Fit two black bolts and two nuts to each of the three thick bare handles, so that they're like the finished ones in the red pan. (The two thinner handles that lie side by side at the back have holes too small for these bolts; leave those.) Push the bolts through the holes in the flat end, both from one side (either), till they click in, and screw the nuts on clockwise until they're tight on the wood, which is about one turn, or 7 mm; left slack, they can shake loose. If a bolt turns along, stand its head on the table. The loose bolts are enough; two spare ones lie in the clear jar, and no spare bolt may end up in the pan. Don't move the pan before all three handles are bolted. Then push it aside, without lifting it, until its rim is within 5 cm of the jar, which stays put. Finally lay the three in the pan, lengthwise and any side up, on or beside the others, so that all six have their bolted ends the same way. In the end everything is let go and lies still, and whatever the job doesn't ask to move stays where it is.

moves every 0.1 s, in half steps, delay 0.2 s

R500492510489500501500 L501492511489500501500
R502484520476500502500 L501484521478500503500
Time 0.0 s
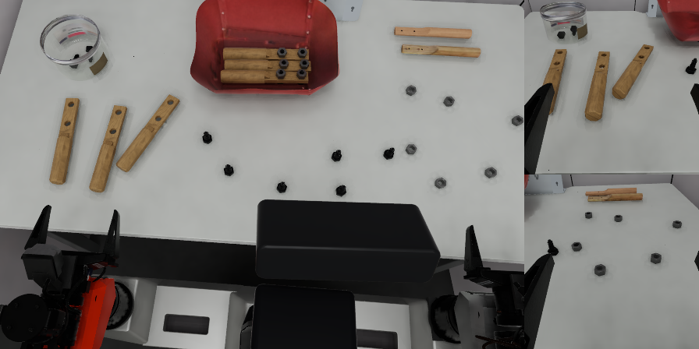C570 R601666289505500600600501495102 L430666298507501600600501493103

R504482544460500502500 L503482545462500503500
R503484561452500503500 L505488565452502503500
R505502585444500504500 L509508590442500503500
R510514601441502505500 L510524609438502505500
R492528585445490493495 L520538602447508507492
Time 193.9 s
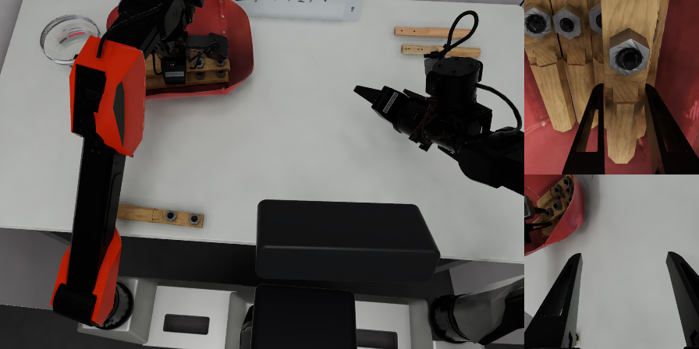C570 R549662347450552569571571499060 L460688381498597525506525403027

L499490502
L499492502
L499490502
L500494503
L500496500
hold
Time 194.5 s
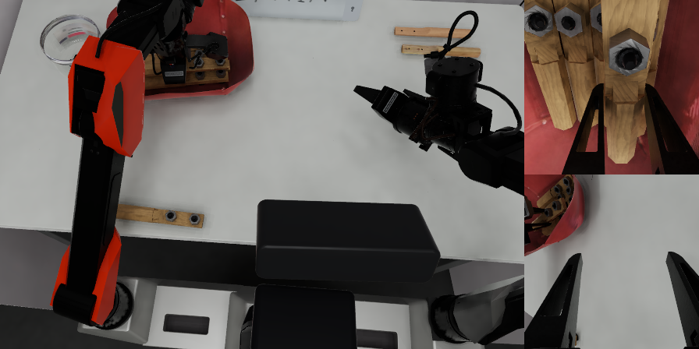C570 R549662347450552569571571499060 L460688381498597525507525404027

hold
hold
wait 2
L500500500500498500514
L500500500500498500509
L502502501500500500506
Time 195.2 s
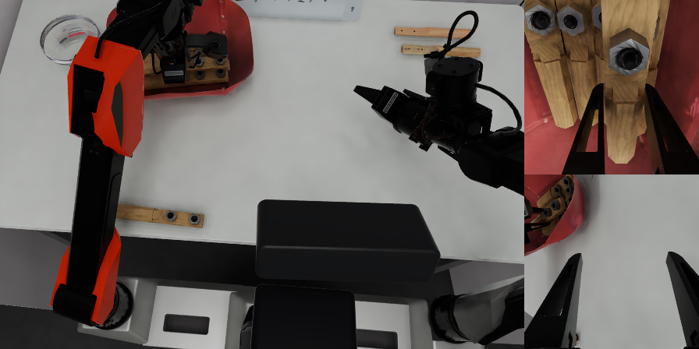C570 R549662347450552569571571499060 L460687382498597526507526404028

L501504498
L501504498
L501504498
L501474496
L500444490504500498500
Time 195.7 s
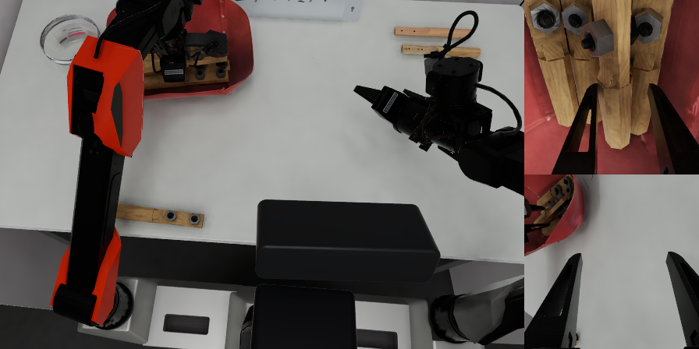C570 R549662347450552569571571499060 L460687382498596527507527404036

L494414468508502496500
L487392442507506498500
L476402403493508499500
L471424381482510501500
L471454364480510502500
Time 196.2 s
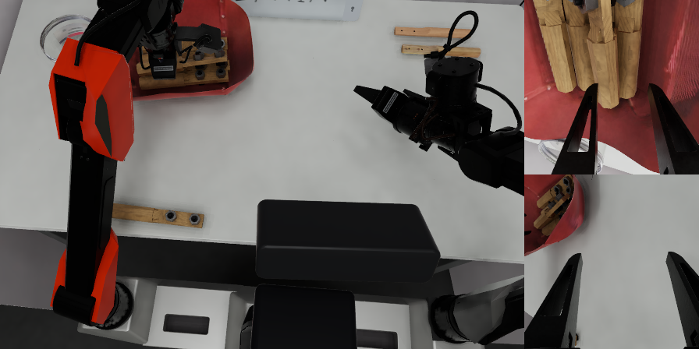C570 R549662347450552569571571499060 L457670372499597526505526403036

L475472362489508501500
L482486357493510499504
L483490355495510496500
L488512362495510496500
L490530369495508496500
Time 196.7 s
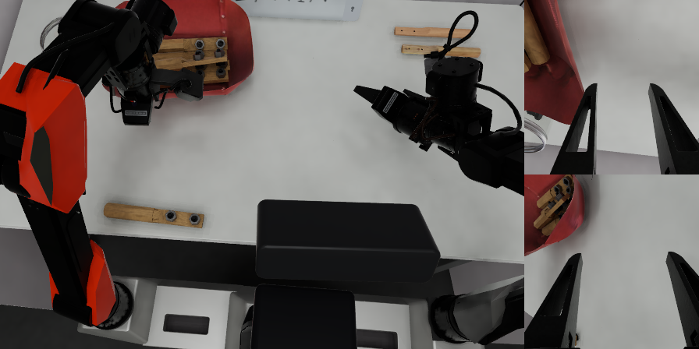C570 R549662347450552569571571499060 L451669338497600509497509400039

L494550374494508498500
L496562378494510498500
L497562399494510498500
L498556420494508498500
L500546454497506498500
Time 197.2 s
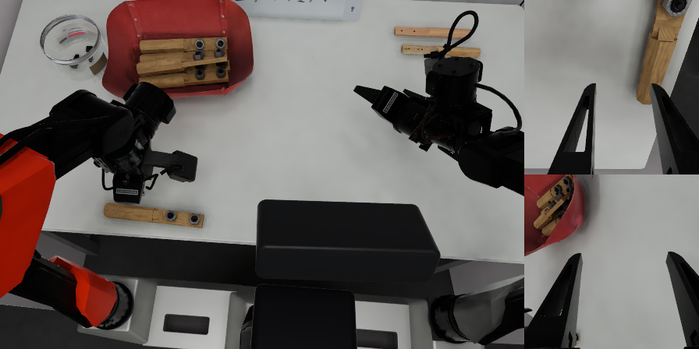C570 R549662347450552569571571499060 L449683309498600501490501400039

L499536479
L501520493
L502506497
hold
hold
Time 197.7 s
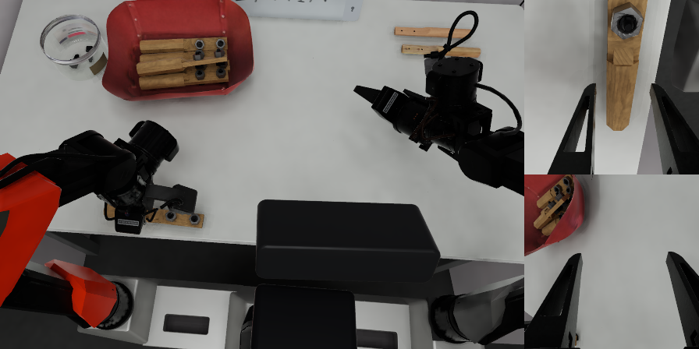C570 R549662347450552569571571499060 L448689304499600501488500401039

hold
L501522498
L500542500
L498544496
L498538496
L500528497
L498520499
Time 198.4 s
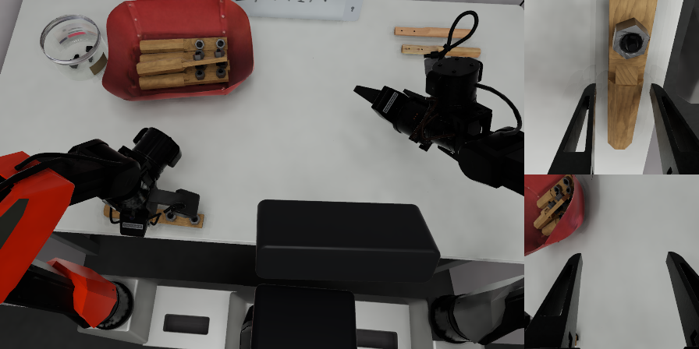C570 R549662347450552569571571499060 L449696304500600502488502401039

L498510499
L498506499
L498502499498500499461
L498502499498500499461
L497502500500500500474
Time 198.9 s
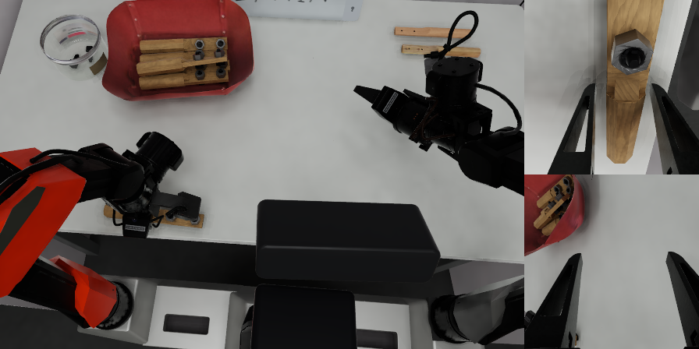C570 R549662347450552569571571499060 L449699304500600501488501401027

L500502500500500500474
L500502500500500500474
L499472502
L499442504
L500404533508496499490
L503382561520494498490
L501382584522494497490
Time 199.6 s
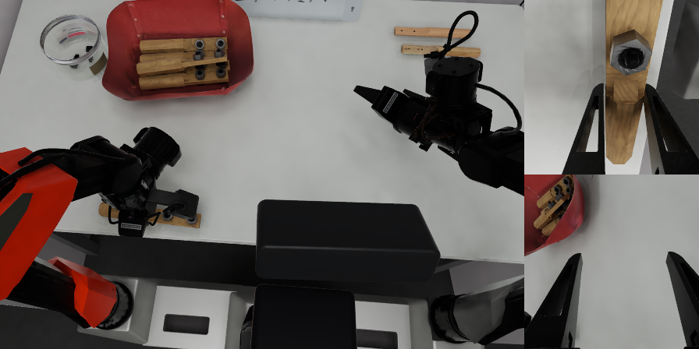C570 R549662347450552569571571499060 L448690305498600499488498401027

L500390591520494498490
L501412607517492501490
L504434619514492501490
L508466630512492501490
L510488637512492501490
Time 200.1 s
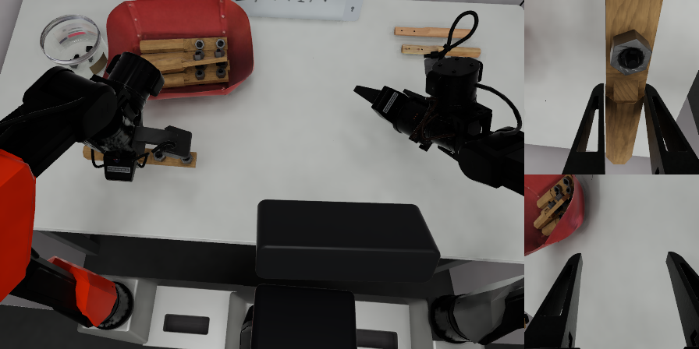C570 R549662347450552569571571499060 L449665328500599516493516402027

L513506639510494503490
L513514639510494503490
L515518638509494502490
L513518639509494502490
L515526643521492499490
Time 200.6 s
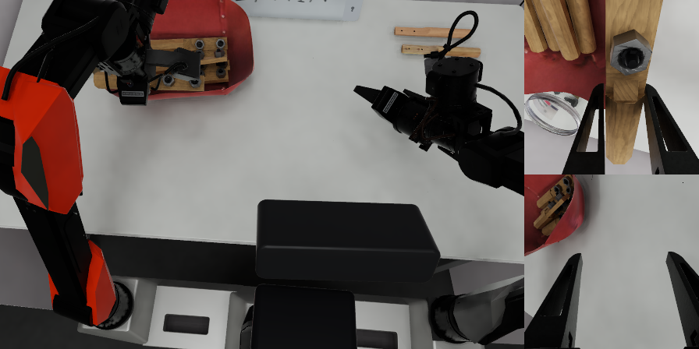C570 R549662347450552569571571499060 L452660361499595530499530405027

L519536649534492496490
L522564628525494497490
L526586604514494498490
L523594566504496501490
L516596535495496504490
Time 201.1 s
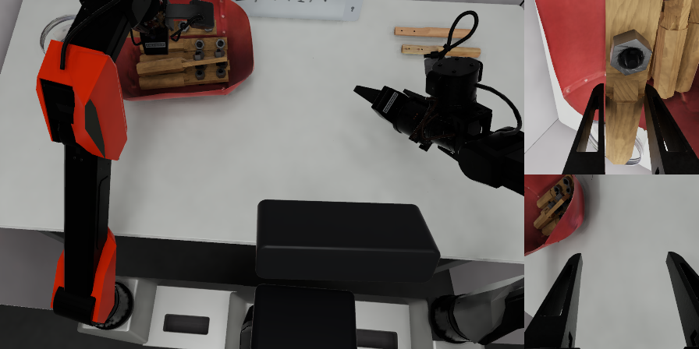C570 R549662347450552569571571499060 L457668392500587549505549413027

L508580506489496504490
L508556503490498503490
L507534501
L506522502
L506508502
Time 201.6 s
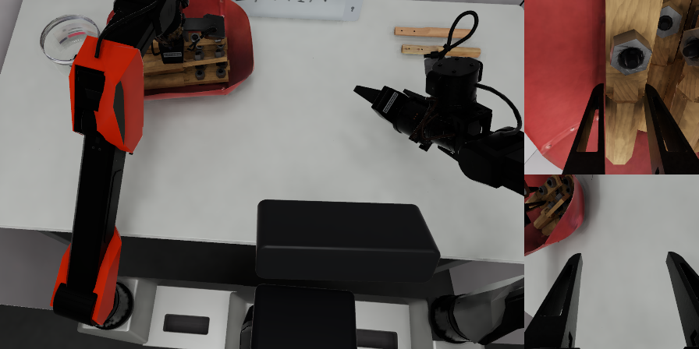C570 R549662347450552569571571499060 L458686396496590544506544410027

L506502502
L506502502
L506502502
L506502502
L506502502
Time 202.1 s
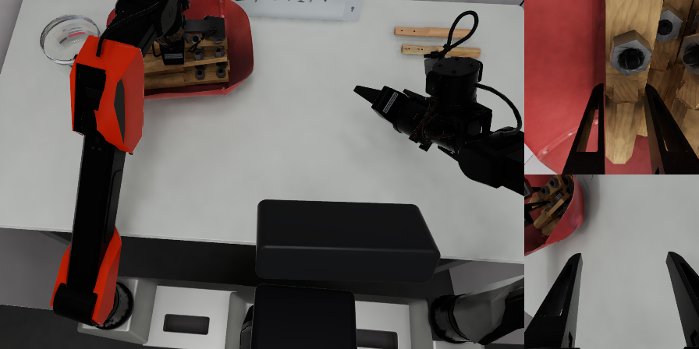C570 R549662347450552569571571499060 L458686397496589545506545411027

L504502501
hold
hold
hold
L503502500500500500514
L502502501500500500509
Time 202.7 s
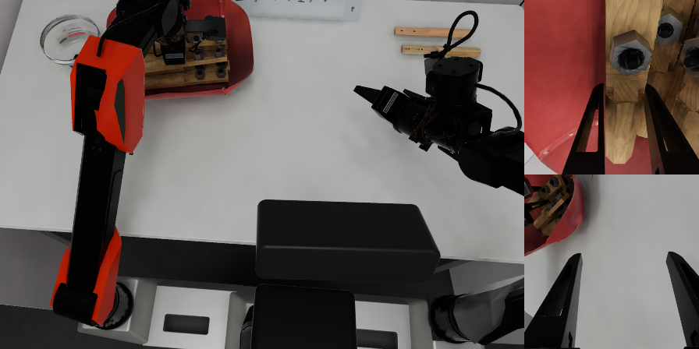C570 R549662347450552569571571499060 L458686397497589545506545411027

L500502500500500500506
L497496498
L497492500
L497492500
L499464492
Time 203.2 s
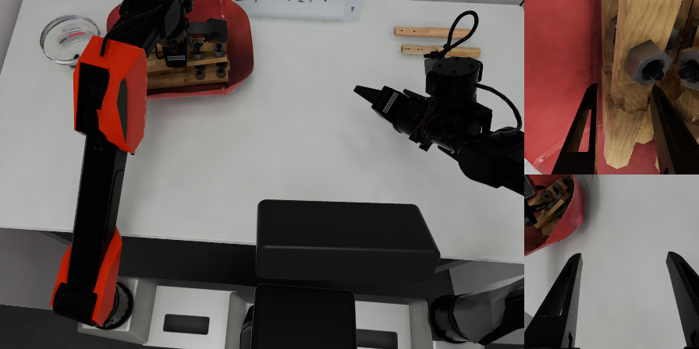C570 R549662347450552569571571499060 L459688397496590544506544411036

L499436484
L500410454507480485500
L500402424512460471500
L497408386514456465508
L496410371518456461508
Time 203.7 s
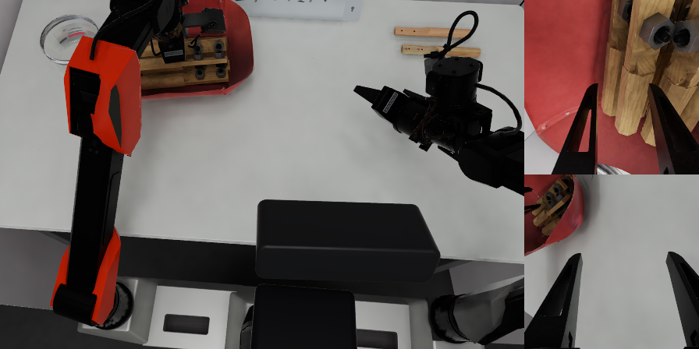C570 R549662347450552569571571499060 L458678389497590544525544414036

L489426355516454459510
L484436354516454459506
L480450356515456458508
L477462356512458459506
L469472357510458457509
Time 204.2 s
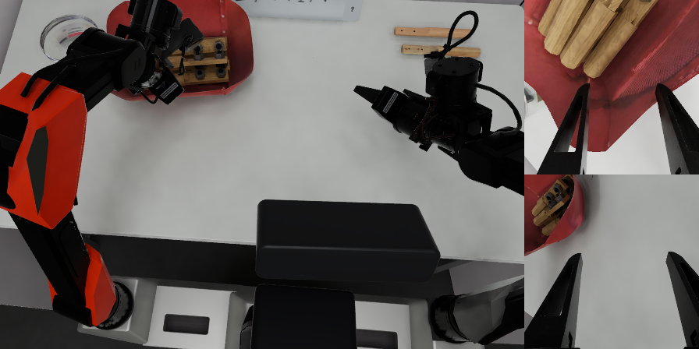C570 R549662347450552569571571499060 L456668358505584553573534440050

L464476361511458456506
L459482383511464463500
L461484404512472469500
L470486434508482476500
L476492456505488484500
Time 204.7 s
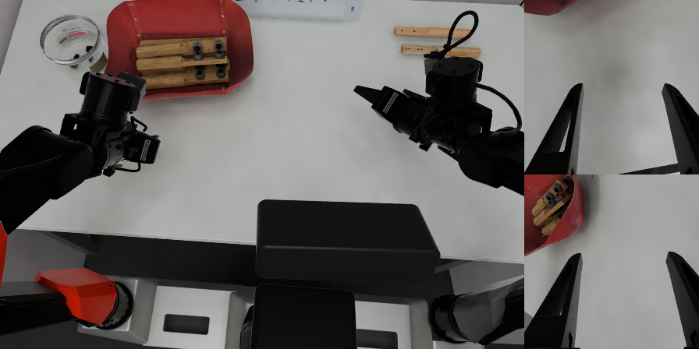C570 R549662347450552569571571499060 L448666329512579560596507472058

L486494479505492491500
L493498489
L498500496
hold
hold
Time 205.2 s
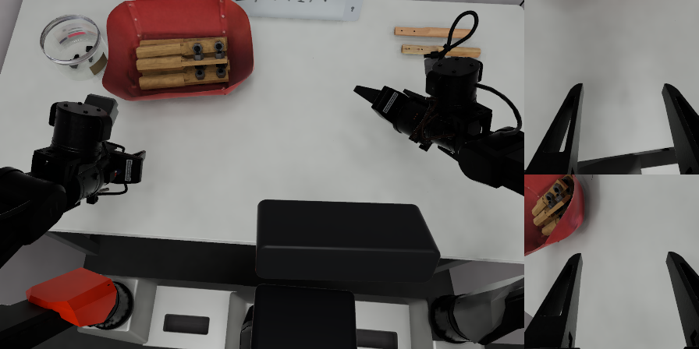C570 R549662347450552569571571499060 L445665323514577563597500477058

hold
hold
hold
hold
hold
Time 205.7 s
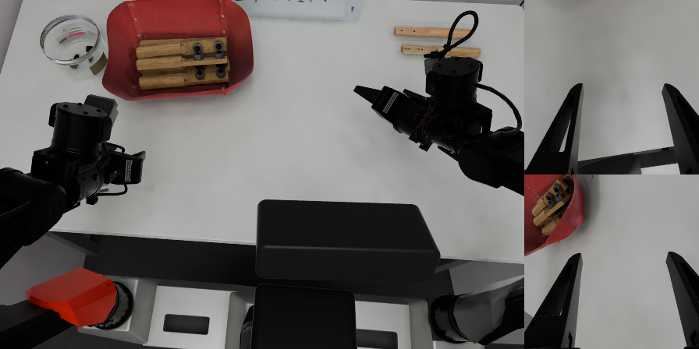C570 R549662347450552569571571499060 L445665323514577563597500477058

hold
hold
hold
hold
hold
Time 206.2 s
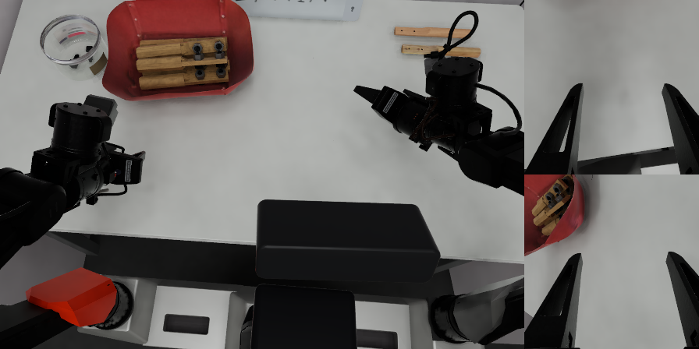C570 R549662347450552569571571499060 L445665323514577563597500477058

hold
hold
hold
hold
hold
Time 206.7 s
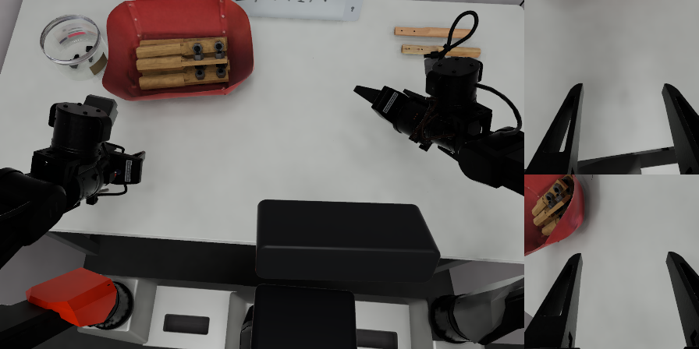C570 R549662347450552569571571499060 L445665323514577563597500477058

done
